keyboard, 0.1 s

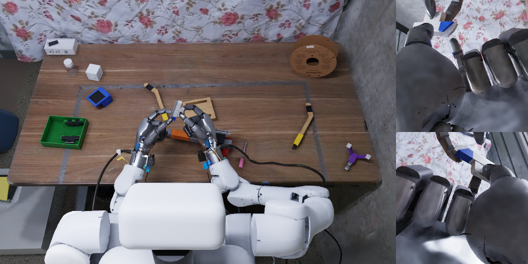R -57 979 637, -84 -52 15, 3 -31 -95, 6, tips -47 -156 230, -47 -170 230, -23 -145 131, -4 -146 130, 13 -153 123. L -96 998 631, 89 -40 21, -5 37 93, 29, tips -60 153 218, -61 193 217, -29 158 121, -10 158 117, 5 162 110. Camera 1252, 0 87 50, 100 0 0

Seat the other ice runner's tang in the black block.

R> x6 L> d3 r1 x1
